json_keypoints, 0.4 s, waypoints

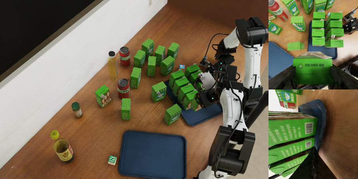R 251 -304 20, 34 81 -48, -17 -44 -88, 0. L 185 -76 196, 46 -23 -86, -45 -89 0, 53. Camera 78 580 1101, 33 -47 -82, -82 -58 0
{"right": {"points": [210.3, -401.5, 77.7, 252.6, -299.7, 29.2, 249.1, -308.6, 11.6]}, "left": {"points": [129.8, -47.7, 298.6, 168.2, -108.3, 195.7, 201.0, -42.8, 195.4]}}

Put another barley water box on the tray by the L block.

{"right": {"points": [205.7, -401.5, 73.7, 242.3, -300.8, 18.7, 238.4, -310.7, 1.7]}, "left": {"points": [91.2, -138.9, 229.0, 135.7, -194.7, 129.2, 160.7, -150.9, 128.6]}}
